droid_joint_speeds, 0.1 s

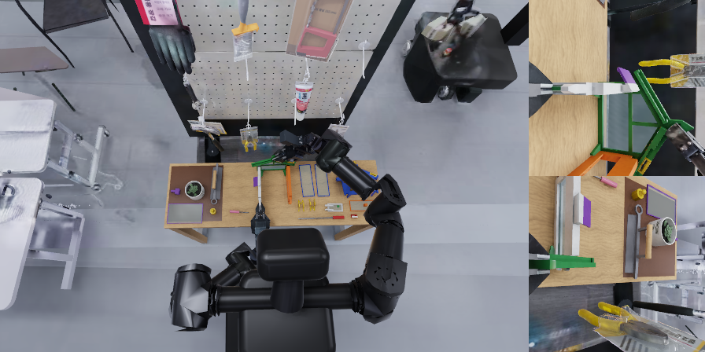R joints -58 -27 68 -72 -24 22 57, 525 -16 220, -1 70 -71, 100 1 -1, 8. L joints 8 20 -54 -85 16 -20 50, 341 61 94, 97 0 -25, 0 -100 1, 0. Camera 63 48 1354, 32 -1 -95, -3 -100 0

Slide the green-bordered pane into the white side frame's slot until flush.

[0.00, 0.00, 0.00, 0.00, 0.00, 0.00, 0.00, 0.72, 0.00, 0.00, 0.00, 0.00, 0.00, 0.00, 0.00, 1.00]
